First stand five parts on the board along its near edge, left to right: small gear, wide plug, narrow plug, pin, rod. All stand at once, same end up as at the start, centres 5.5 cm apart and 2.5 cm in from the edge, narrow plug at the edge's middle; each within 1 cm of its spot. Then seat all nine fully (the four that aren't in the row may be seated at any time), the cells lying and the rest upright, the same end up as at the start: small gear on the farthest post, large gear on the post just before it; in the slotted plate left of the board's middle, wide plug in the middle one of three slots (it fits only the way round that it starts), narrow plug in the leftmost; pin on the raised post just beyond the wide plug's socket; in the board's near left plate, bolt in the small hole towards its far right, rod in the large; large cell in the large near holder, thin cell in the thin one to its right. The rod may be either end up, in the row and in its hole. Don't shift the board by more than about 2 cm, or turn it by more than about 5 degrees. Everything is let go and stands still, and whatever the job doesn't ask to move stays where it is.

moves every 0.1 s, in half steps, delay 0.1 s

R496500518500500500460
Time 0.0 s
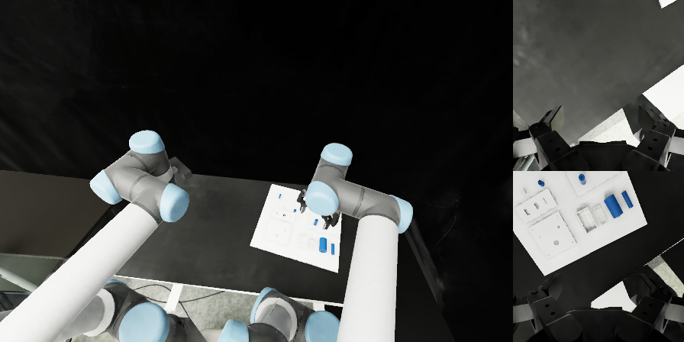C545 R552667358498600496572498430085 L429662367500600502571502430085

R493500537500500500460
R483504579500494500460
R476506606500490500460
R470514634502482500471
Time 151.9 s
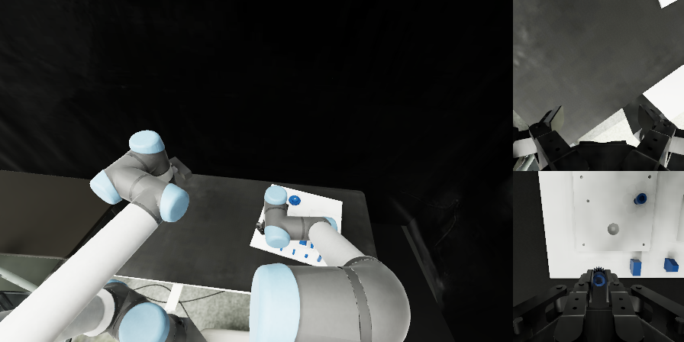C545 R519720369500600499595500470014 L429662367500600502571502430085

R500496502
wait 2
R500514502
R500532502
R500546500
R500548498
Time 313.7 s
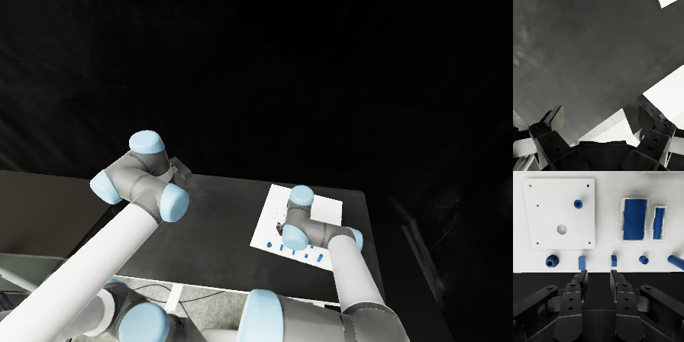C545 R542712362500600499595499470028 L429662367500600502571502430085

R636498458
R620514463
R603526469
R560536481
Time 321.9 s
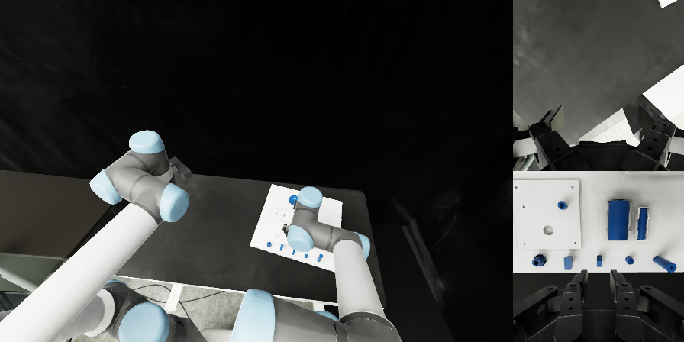C545 R548711360500600500595500470028 L429662367500600502571502430085

R618516462
R602528465
R560536479
R531536489
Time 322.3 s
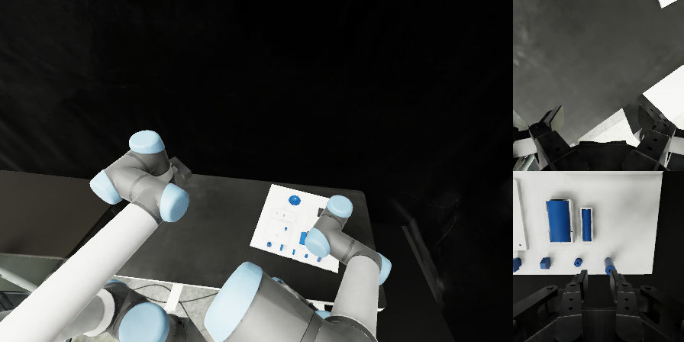C545 R569714354500600500595500470028 L429662367500600502571502430085

R506524497
R502510498
hold
hold
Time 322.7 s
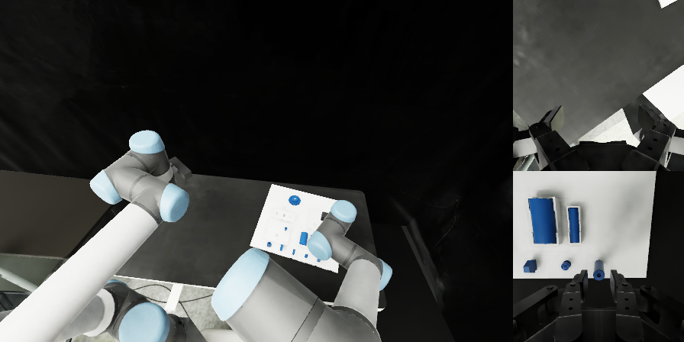C545 R571718353500600500595500470028 L429662367500600502571502430085

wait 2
R488484503
R475468508
R428462524
R390470536
R355484545
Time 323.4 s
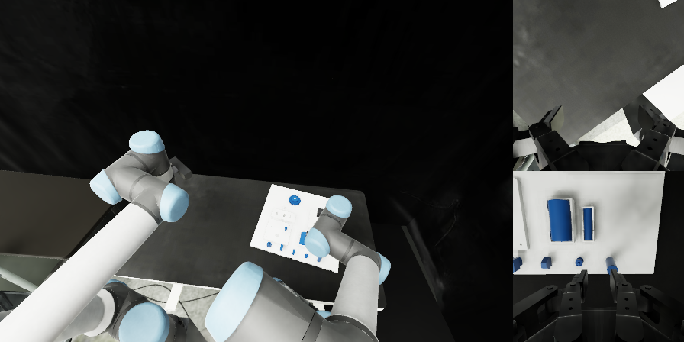C545 R563713355500600500595500470028 L429662367500600502571502430085

R351494547
R347508549
R349518549
R370540543
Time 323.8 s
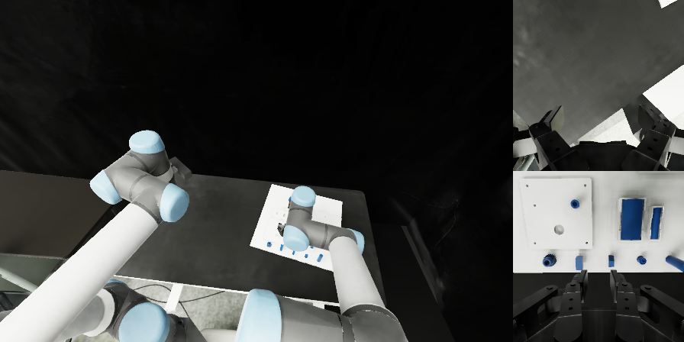C545 R536713363500600500595500470028 L429662367500600502571502430085

R390558536
R438562523
R469552511
R494528503
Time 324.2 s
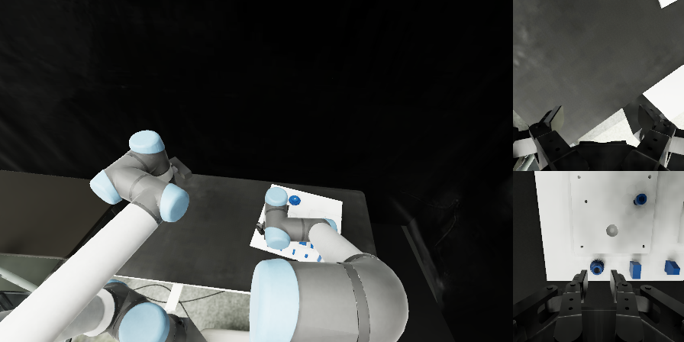C545 R519723369500600500595500470028 L429662367500600502571502430085

R496512502
hold
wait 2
R500510500
R500520500
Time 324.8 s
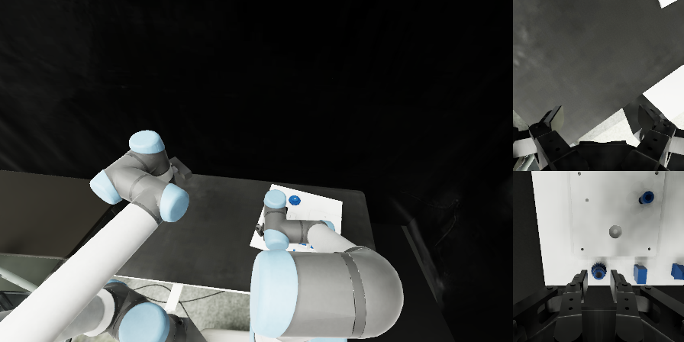C545 R519725369500600500595500470028 L429662367500600502571502430085

R500526500
R500522500
R500514498
R500506498
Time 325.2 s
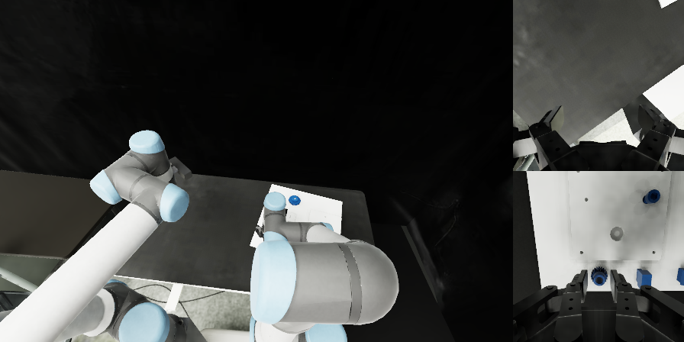C545 R519729369500600500595500470028 L429662367500600502571502430085

hold
hold
R500500498498500500473
R500498498498500500473
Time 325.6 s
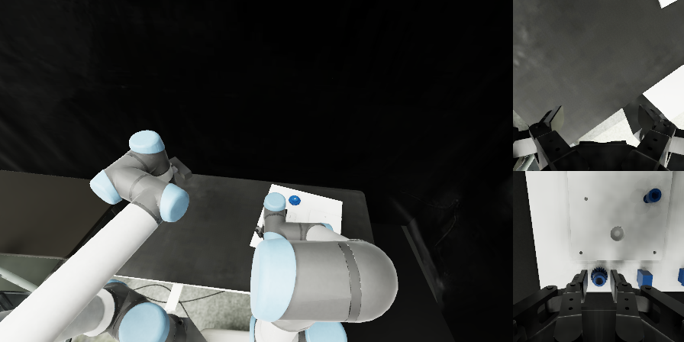C545 R519729369500600500595500470027 L429662367500600502571502430085

R500498498500500500475
R500498500500500500487
R500480500500500500487
R500462500500500500487
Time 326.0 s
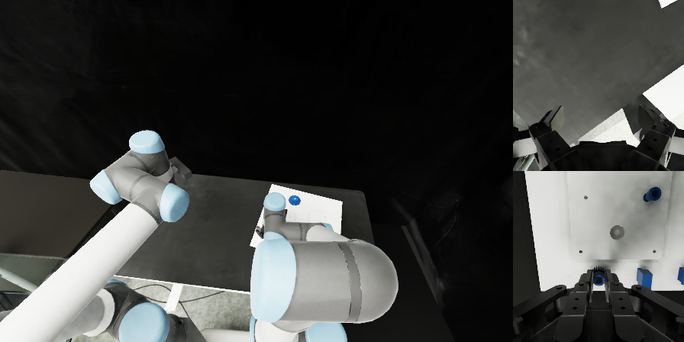C545 R519729369500600499595500470014 L429662367500600502571502430085

R500446500
R500444502
R500460504
R500480504
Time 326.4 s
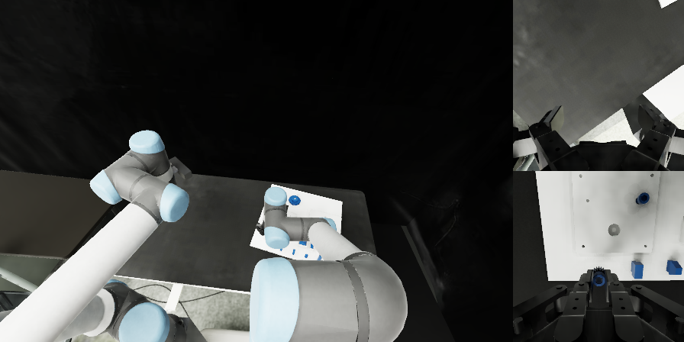C545 R519721369500600499595499470014 L429662367500600502571502430085

R500496502
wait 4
R500514500
R500530498
R500546498
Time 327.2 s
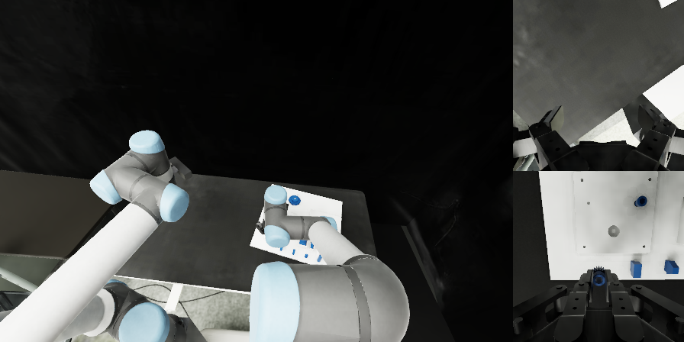C545 R519721369500600500595500470014 L429662367500600502571502430085

R500550498
R500540498
R500528496
R500512496
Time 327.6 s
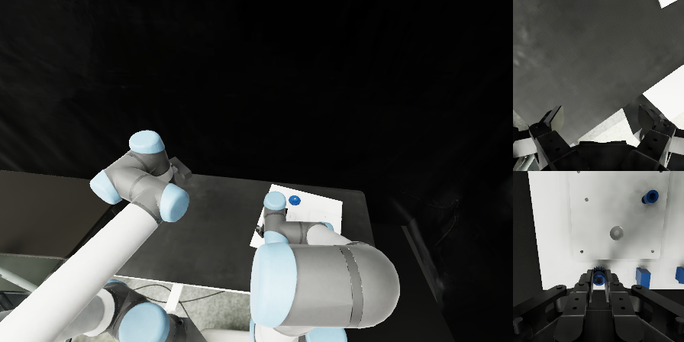C545 R519728369500600500595500470014 L429662367500600502571502430085

R500508496
R500504496
R500504498
hold
hold
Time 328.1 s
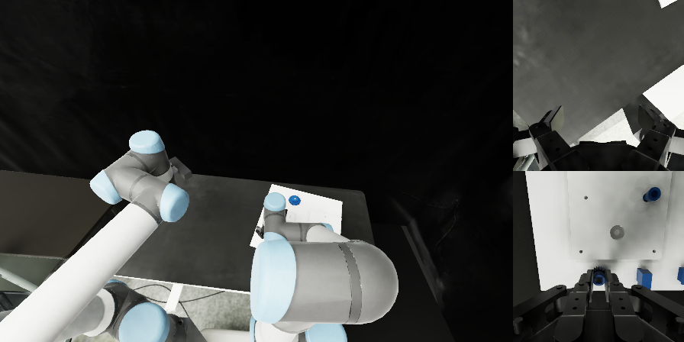C545 R519729369500600500595500470014 L429662367500600502571502430085

hold
hold
R500500500500500500514
R500500500500500500514
R502482498500500500514
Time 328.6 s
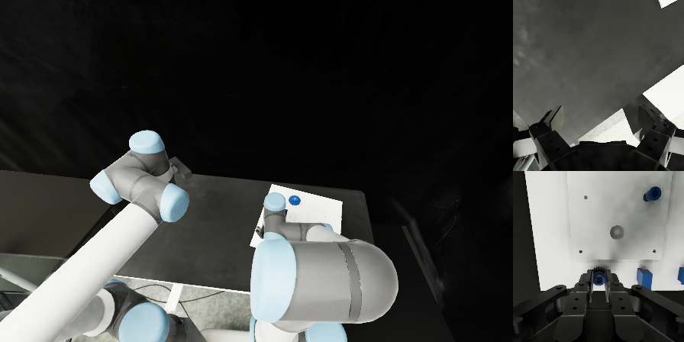C545 R519729369500600500595500470018 L429662367500600502571502430085

R502464498500500500505
R527432492
R551414487
R594418476
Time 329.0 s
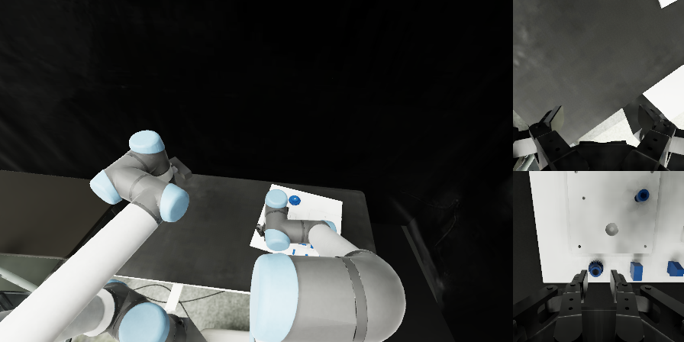C545 R521722368500600499595499470028 L429662367500600502571502430085

R615438468
R634464462
R636476458
R638492458
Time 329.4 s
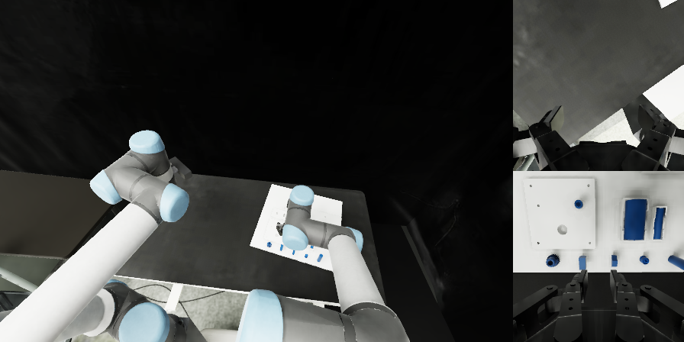C545 R542712362500600499595500470028 L429662367500600502571502430085

R638500456
R620516463
R602526465
R560534479
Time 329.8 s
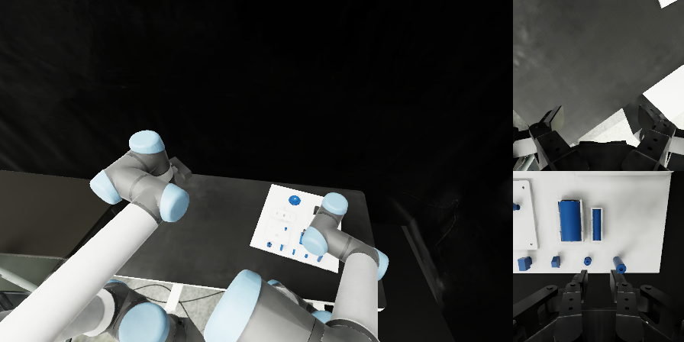C545 R565713355500600500595500470028 L429662367500600502571502430085

R531536487
R506524497
R502512498
hold
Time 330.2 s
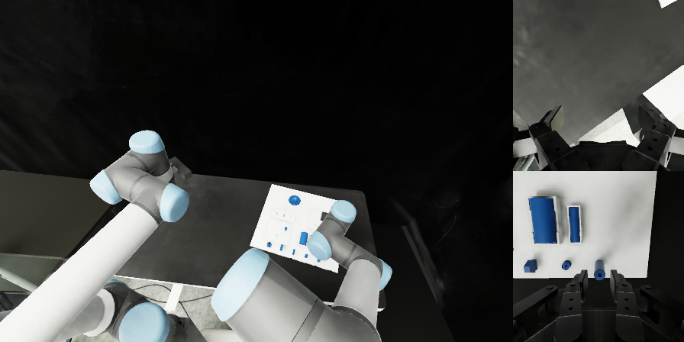C545 R571718353500600500595500470028 L429662367500600502571502430085

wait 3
R488482503
R475466508
R428462524
R390470534
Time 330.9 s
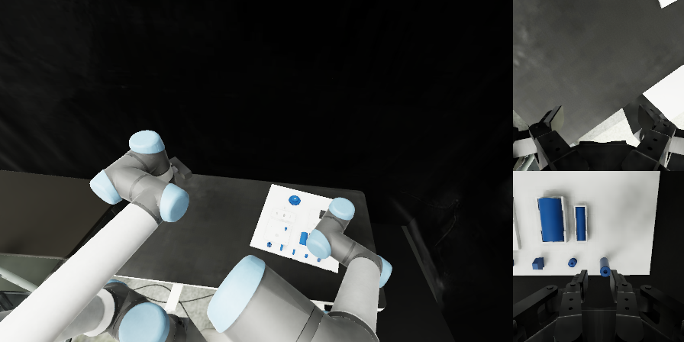C545 R568715354500600499595500470028 L429662367500600502571502430085

R355484545
R351492547
R347508549
R349518549
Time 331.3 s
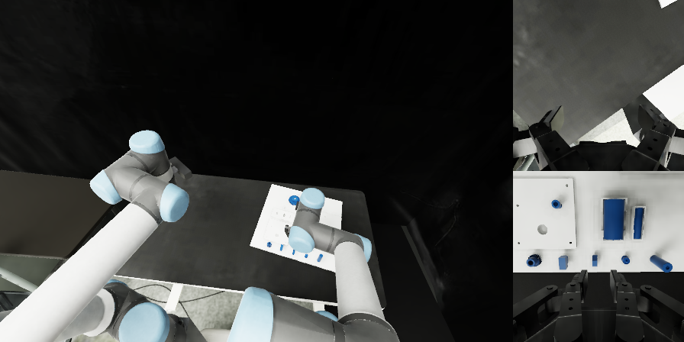C545 R543712361500600499595500470028 L429662367500600502571502430085

R372542543
R392558535
R438560521
R467550511
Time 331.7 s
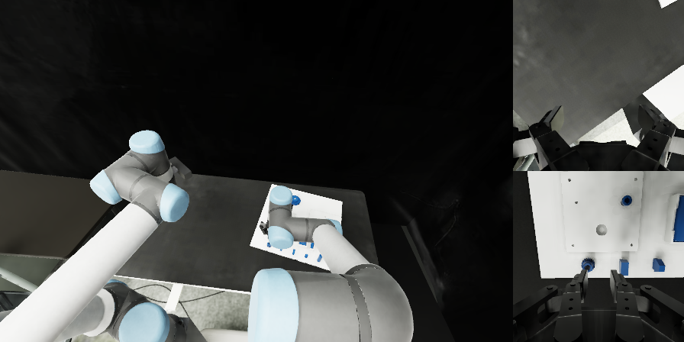C545 R521720368500600499595500470028 L429662367500600502571502430085

R494526503
R496512500
hold
hold
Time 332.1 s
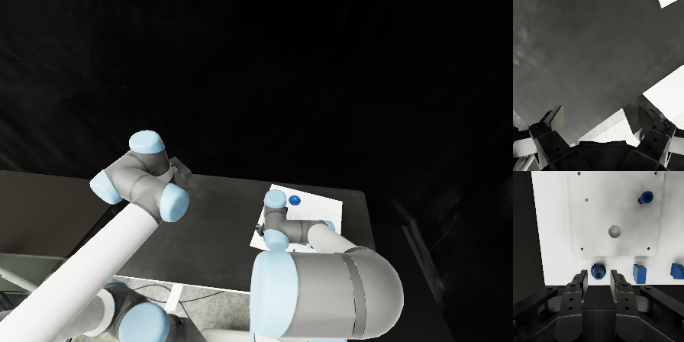C545 R519725369500600500595500470028 L429662367500600502571502430085

R500512500
R500522500
R500526500
R498522500
R498512498
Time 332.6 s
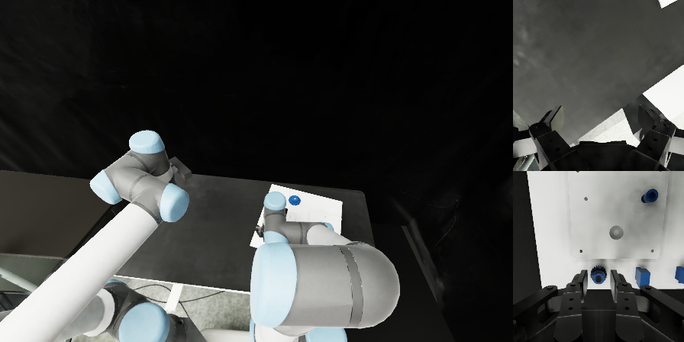C545 R519728369500600500595500470028 L429662367500600502571502430085

R498506498
hold
hold
hold
R500500500500500500473
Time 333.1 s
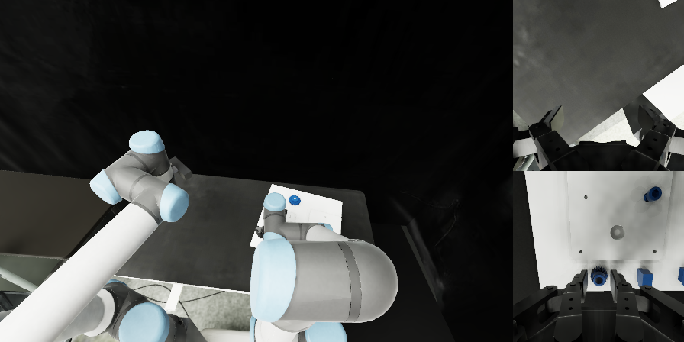C545 R518729369500600500595500470028 L429662367500600502571502430085

R500498500500500500473
R500498500500500500474
R500498500500500500487
R500480500500500500487
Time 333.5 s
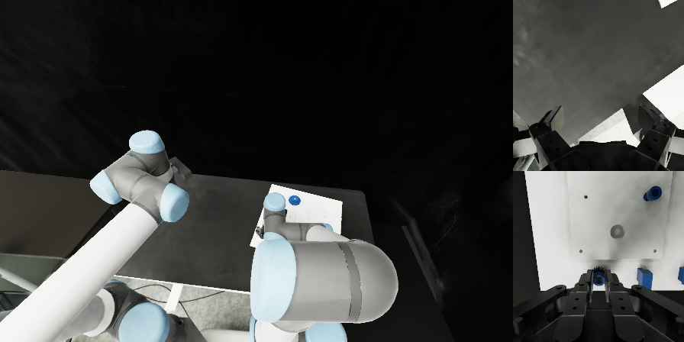C545 R518729369500600500595500470014 L429662367500600502571502430085

R500460500500500500487
R500444502
R502442504
R502462504
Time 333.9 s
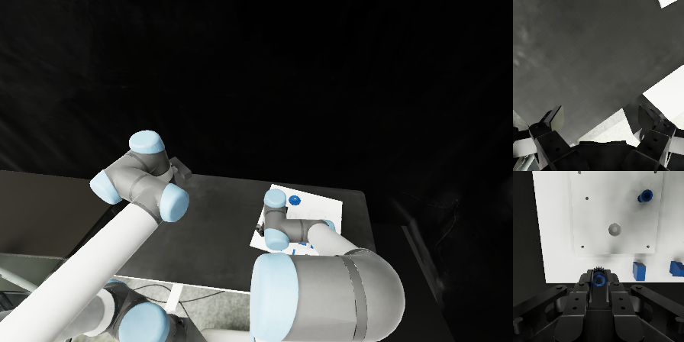C545 R518723369500600499595499470014 L429662367500600502571502430085

R500482504
R500498504
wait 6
R500516500
R500532498
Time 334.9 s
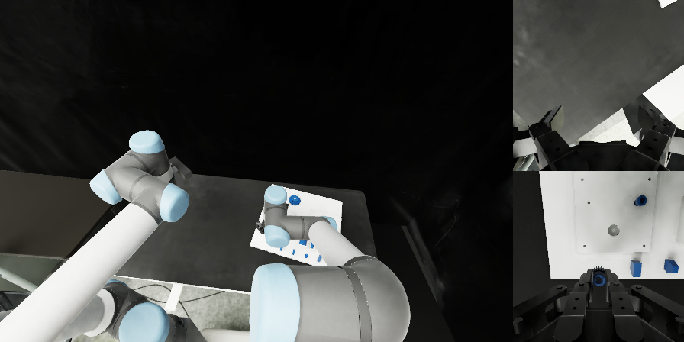C545 R518720369500600499595500470014 L429662367500600502571502430085

R500548496
R500550496
R500538496
R500526496
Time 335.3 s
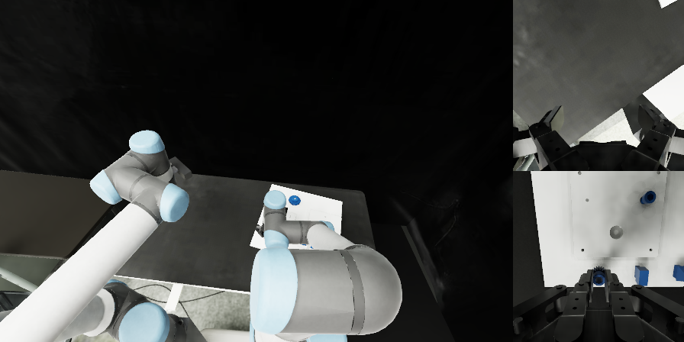C545 R518727369500600500595500470014 L429662367500600502571502430085

R500512496
R500508496
R500502496
R500502496
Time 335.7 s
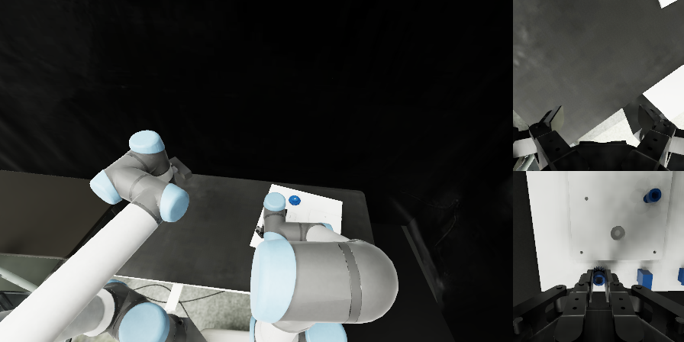C545 R518729369500600500595500470014 L429662367500600502571502430085

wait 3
R500500498500500500514
R500500498500500500514
R502482498500500500514
R502464500500500500505
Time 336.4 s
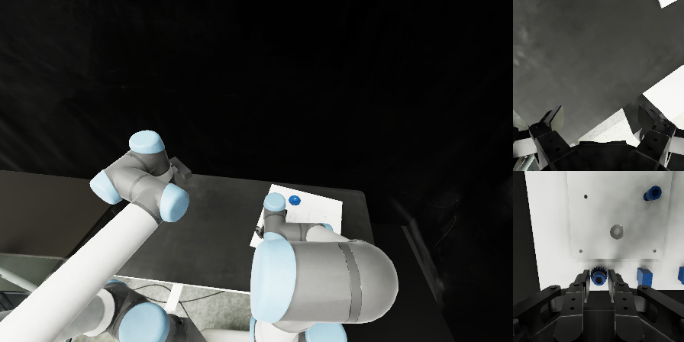C545 R519729369500600499595500470025 L429662367500600502571502430085

R527432492
R551412487
R593418474
R615438470
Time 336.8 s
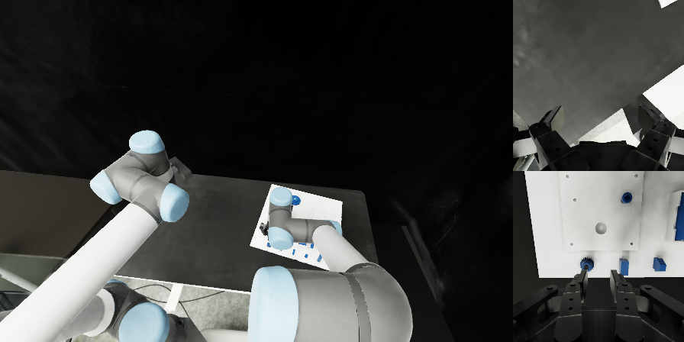C545 R525718366500600499595499470028 L429662367500600502571502430085

R634464462
R636476460
R636492458
R636498458
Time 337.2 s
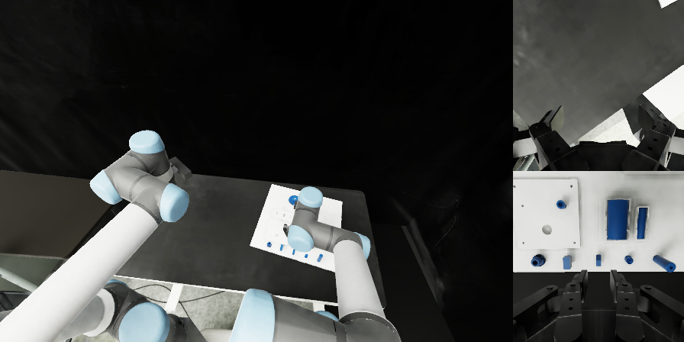C545 R548711360500600499595500470028 L429662367500600502571502430085

R618514462
R603526467
R560536481
R531536489
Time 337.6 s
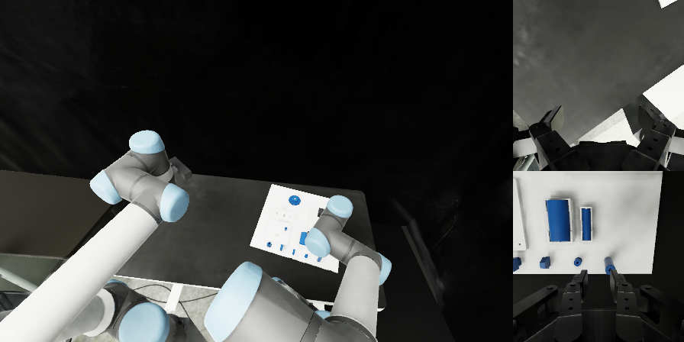C545 R569714354500600500595500470028 L429662367500600502571502430085

R504522496
R502510498
hold
hold
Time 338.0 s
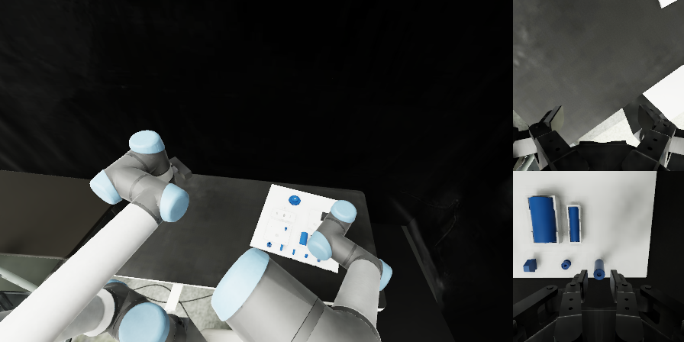C545 R571718353500600500595500470028 L429662367500600502571502430085

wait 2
R488482505
R475466508
R428462524
R390470536
R355484547
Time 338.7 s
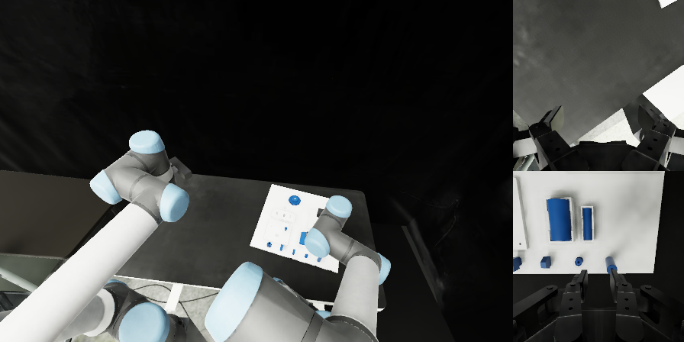C545 R563713355500600499595500470028 L429662367500600502571502430085

R351492547
R347508549
R349518549
R370542543
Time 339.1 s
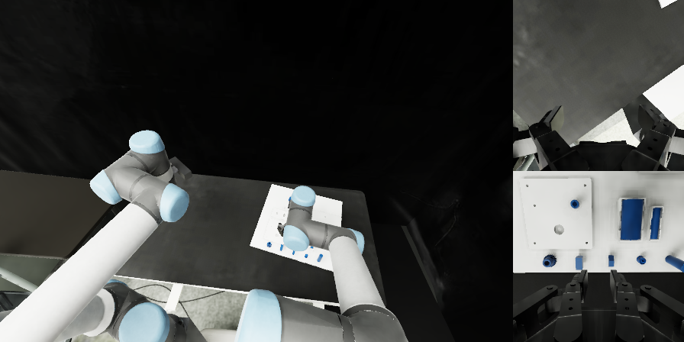C545 R536713363500600499595500470028 L429662367500600502571502430085

R390558534
R436560520
R467552511
R494528503
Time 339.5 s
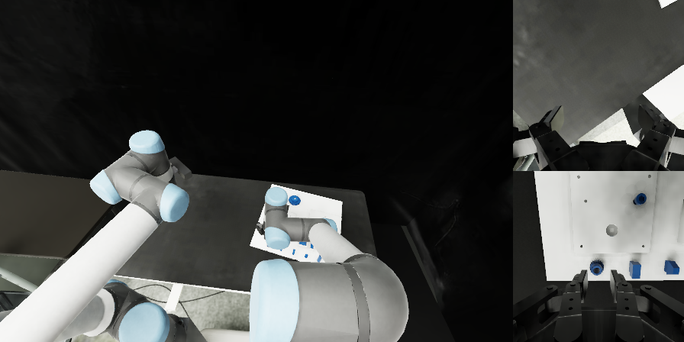C545 R519722369500600500595500470028 L429662367500600502571502430085

R498514502
hold
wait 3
R498510500
R498520498
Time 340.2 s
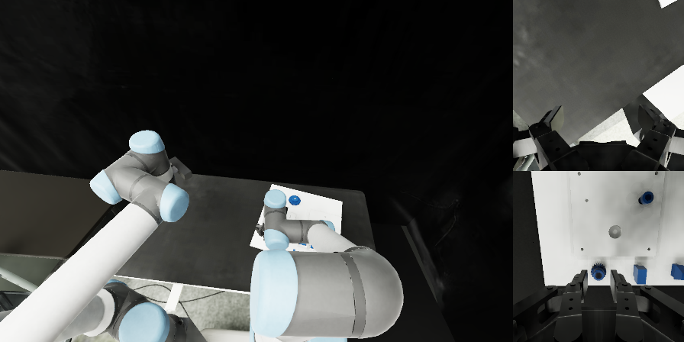C545 R519725369500600500595500470028 L429662367500600502571502430085

R498526498
R500522498
R500514498
R500506498
